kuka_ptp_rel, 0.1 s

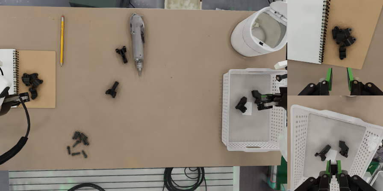R joints -3 -4 -1 -127 0 124 -17, 515 -452 125, 0 0 -100, 24 -97 0, 14. L joints -8 -2 3 -130 0 129 -16, 512 357 89, 0 -1 -100, 20 -98 1, 31. Camera 557 -4 803, -5 -6 -100, 0 -100 6

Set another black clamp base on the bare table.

R: PTP_REL {A1 0.24, A2 -0.09, A3 0.12, A4 -0.10, A5 0.01, A6 0.02, A7 0.82}
R: GRIP(0.5)
L: GRIP(31.4)
